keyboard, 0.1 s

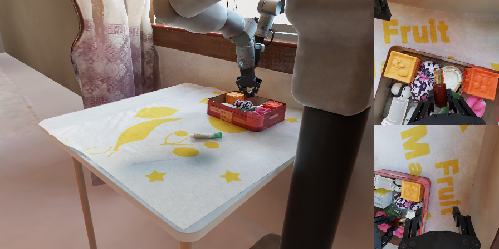R 257 241 1134, -26 96 -9, 59 23 77, 56. L 233 297 979, 23 89 40, 87 -1 -49, 22. Camera 384, 0 40 92, 100 0 0

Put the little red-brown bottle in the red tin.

L> d3 w1 x10
